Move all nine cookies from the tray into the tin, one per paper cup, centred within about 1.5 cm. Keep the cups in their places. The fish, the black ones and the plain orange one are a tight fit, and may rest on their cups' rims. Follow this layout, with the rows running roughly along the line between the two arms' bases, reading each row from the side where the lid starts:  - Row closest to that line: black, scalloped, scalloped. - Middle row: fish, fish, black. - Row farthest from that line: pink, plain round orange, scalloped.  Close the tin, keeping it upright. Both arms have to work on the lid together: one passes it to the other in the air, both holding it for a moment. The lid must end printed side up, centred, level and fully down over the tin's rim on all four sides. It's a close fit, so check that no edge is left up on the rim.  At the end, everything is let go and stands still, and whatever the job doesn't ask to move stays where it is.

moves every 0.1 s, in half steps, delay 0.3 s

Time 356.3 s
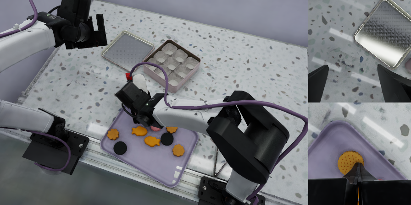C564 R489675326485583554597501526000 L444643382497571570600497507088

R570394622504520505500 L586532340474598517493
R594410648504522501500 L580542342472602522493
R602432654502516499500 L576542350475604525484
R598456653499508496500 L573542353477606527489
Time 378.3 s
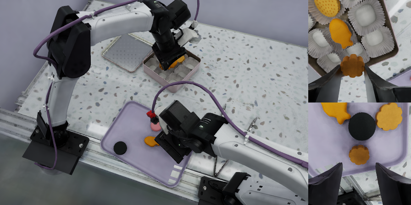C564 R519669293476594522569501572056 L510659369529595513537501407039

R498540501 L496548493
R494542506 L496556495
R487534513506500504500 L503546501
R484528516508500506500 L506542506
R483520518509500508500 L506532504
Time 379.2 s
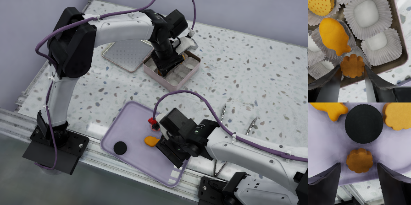C564 R521679291479596520569501572062 L509669369529595512538501407039

R491500510504500505492 L497514499500500500507
R491498510503500503462 L497512497501500502506
R491496510503500503462 L497510497
R491480510503502503462 L497492499
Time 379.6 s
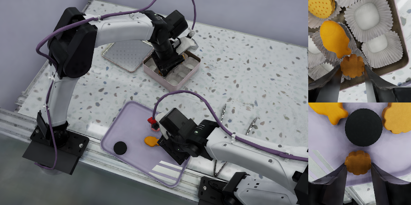C564 R520679291478595521569500572039 L510669369530595513538501407048

R491464510 L497476497
R497438516504504505490 L499444496
R499414523506508506490 L499414496
R520404565509530508490 L480402490499498498500
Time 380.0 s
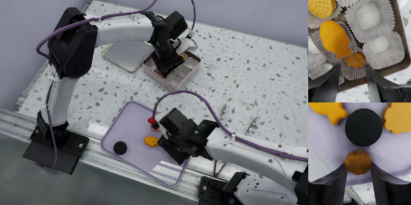C564 R521678291478596520569500572039 L510670369529595514538502407046

R547408596508548506490 L457406479499496498500
R570426633505562503490 L410428439
R578440651505562503490 L379436410499494498500
R566454666504552501490 L377452379503502495500
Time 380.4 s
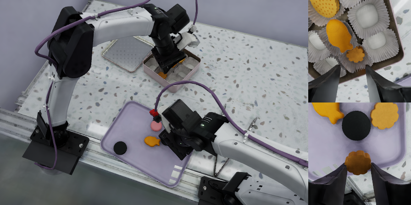C564 R523667298478594525577501564039 L509663369528595513538501408046

R554460674507542502490 L402462370507508489500
R538460683512530504490 L449480359508522487505
R530462690514522504490 L481498344507534489505
R521466694514514504490 L517512338505546490506
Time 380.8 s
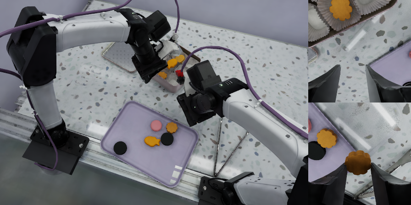C564 R536661322488594531594500535039 L487659351524596510539500408046

R512470694512510504490 L535518339503550491500
R501478685511506503490 L556520353503550491500
R496482676509502503490 L570520363503548489500
R490492647507500502490 L573522391503536489500
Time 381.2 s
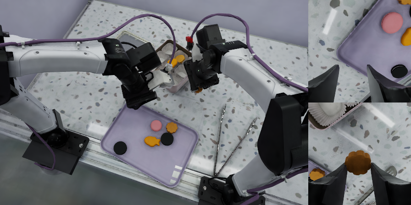C564 R539658352491593536597500525039 L485662324527596504514500401052

R489498620 L568530414502528493500
R495506573 L557520449501514491500
R498506543 L554506471501508489500
R502500518 L547488489502502487500
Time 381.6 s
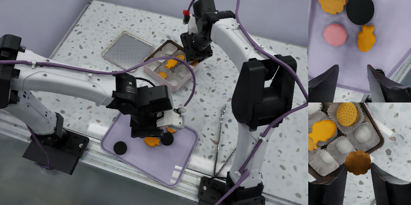C564 R537659378490591540597500524039 L492669303527596497489500401052

R503490514 L539480496502500487500
R503482516507500502490 L530478496501500489500
R502480518509500501490 L527478497501500489500
R502482518509500501490 L524478496501500491500
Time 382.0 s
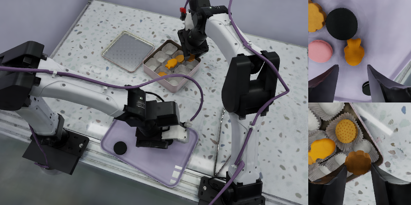C564 R537662381490592537597500524039 L495673300527596496486500401052

R502482518509500501490 L524478496501500491500
R502482518509500501490 L520480497499500492500
R503484516507502502490 L515486499
R502488512505502503490 L504492501
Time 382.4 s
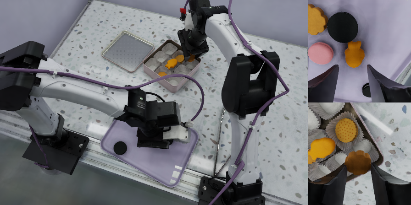C564 R537662381490592537597500525039 L497672300529596497486501401052

R501494508 L502494499
R499498504 L500494500
L500496500
L500496500
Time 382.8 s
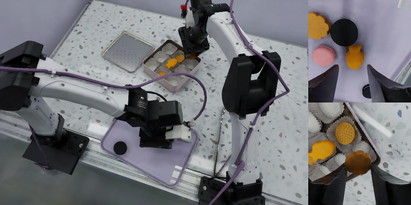C564 R537660383490591540597500524039 L499670300531595497486501401052

L500496500
L500496500
L500496500
hold
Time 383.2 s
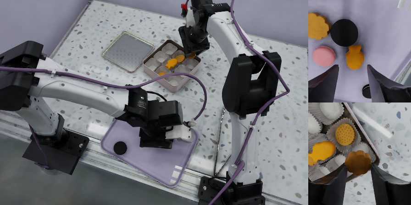C564 R537660383489591540597501524039 L499670300532595497486501401052

L499496498
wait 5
R501518496 L496514495501498502500
R502534493500502500490 L495528491501496502500
R501550491 L496540493
R503556489 L494552494
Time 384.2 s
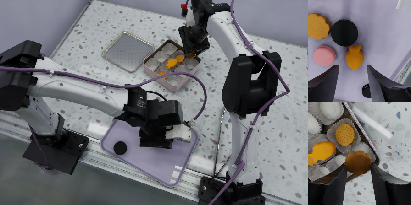C564 R537659384489591540597501524039 L499670300532595497486501401052

R501542497 L489562497
R501534502 L485566501503498508500
R501526502 L485562501503500508500
R501520497 L485558501503500508500
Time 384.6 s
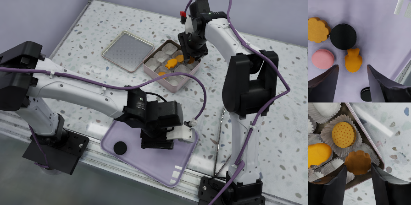C564 R537668382490592539597501524039 L500671299535594496488501401052

R501514496 L484548501503500508500
R502512493 L484542501503500508500
R503512489497502499514 L481538500503500508473
R503512489496502499507 L479538501503500508473
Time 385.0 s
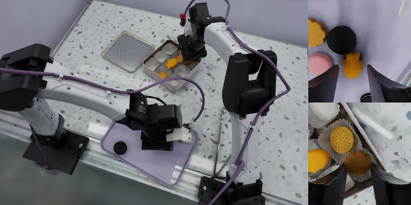C564 R537670384489590541597500524039 L501675299535594496488501401052

R502510487496502499506 L477536501503500509481
R504508486 L477534501503500509491
R504492486 L477530501503500509466
R506476485495500497500 L477526501503500509466
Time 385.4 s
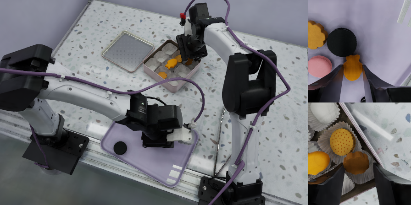C564 R537670384489590542597501523046 L501675299536593496488501401035

R506444485495500497500 L477510501503500509466
R506414485495500497500 L477494501503500509490
R513400477497504497500 L477468506503498509490
R521396468503508497500 L476440510503496509490
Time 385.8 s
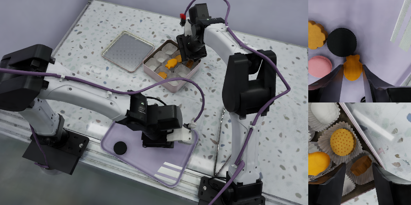C564 R537670383489590541597502523045 L501675299536593496488501401034

R538416418501518497500 L474424553502480506490
R552426377501526497500 L474416593503464501490
R554440347501532497504 L466432644503442503490
R543448353510536499500 L462448675502430506490
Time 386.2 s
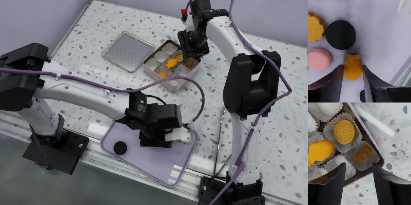C564 R538662378490592537598502521045 L499670299532595496488500401034

R516466358512534498508 L469462685503426508490
R495484358510530499506 L476466687502426506490
R465494364508520499509 L493474686502430506490
R438502365508510499506 L502488683499434509490
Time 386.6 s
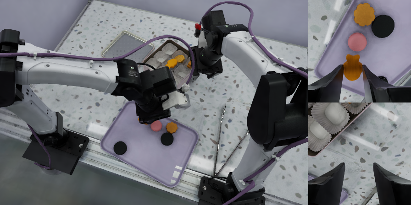C564 R545658348496594533600502507050 L495660323533594507521499402034

R412508376506496498507 L512500681497442511490
R399514382506488498500 L520502679497446509490
R389520402504480499500 L532506671499454509490
R387526414503474497500 L537508661497460509490
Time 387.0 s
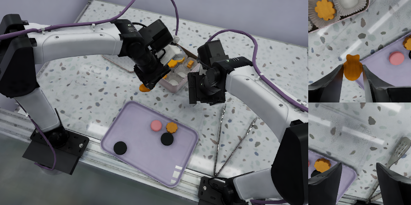C564 R537660323497595532600502503060 L498655353530594519554499416034

R398526441506476498500 L536520632497472509490
R410526463508480497500 L531530604496478512490
R442530484506490498500 L507538559494486513490
R463530498505496496500 L498540530494490513490
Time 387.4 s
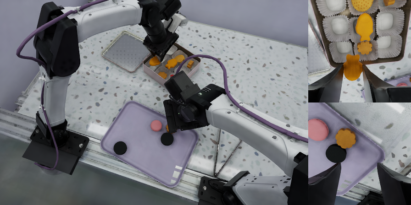C564 R519664306491595530598502522062 L508654381527593526571499429034

R483516506506502498500 L482532510494494513490
R491506510508502497500 L482520508497494509490
R494502508508502497500 L485514511499494509490
R498500507505500496500 L485512511500494506490
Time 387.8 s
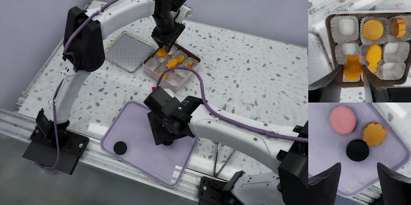C564 R512669302490595529596502527062 L512658388524594524574499432034

R498500507505500496500 L485512511500496506490
R498500507505500496500 L485516511500496506490
R497500505 L486514509500496506490
R497498505 L489514506500498506490
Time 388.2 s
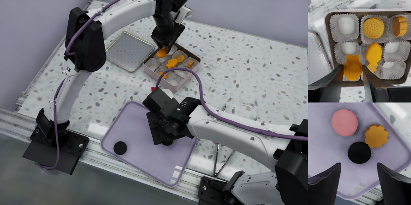C564 R511669303489595530597503526062 L512658388523594524574499433034

R499498504 L494508502
R499496504
R497496503 L503496501
R497496503 L504494501
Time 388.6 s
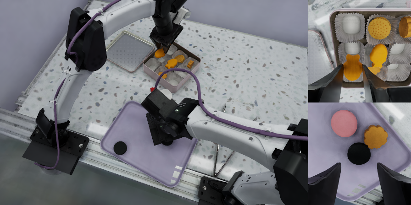C564 R511670303491595531597500526062 L510660389520595524575501434034

R497496503 L504496501
R497496503
R497496503
R497496503
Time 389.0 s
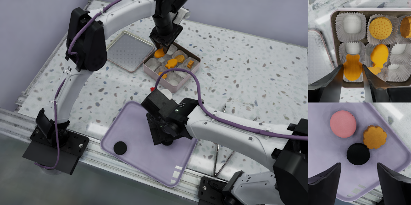C564 R511670303491594532597500526062 L510660389520595525575501434034

R497496503
R498498501
hold
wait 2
R498514501 L501514504
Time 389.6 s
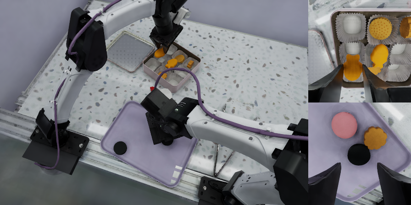C564 R511669304491594532597500526062 L510660389520595525575501434034

R497528499 L499528509500498500490
R497542499 L499542509
R501550496 L498552507
R506552492 L497554505
R506548492 L498546507
R504540494 L499534509
R504532494 L499528509
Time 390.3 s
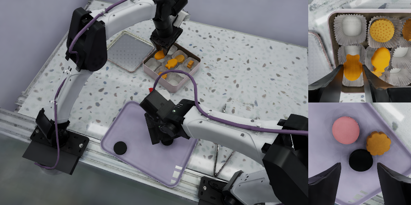C564 R510674304491594532597500526062 L510665389519595524575502434034

R506524492497498499473 L498518507
R508518491497498499473 L496518506
R511514488497498497481 L495518504498498501514
R513512487497498497492 L492516503498498501509
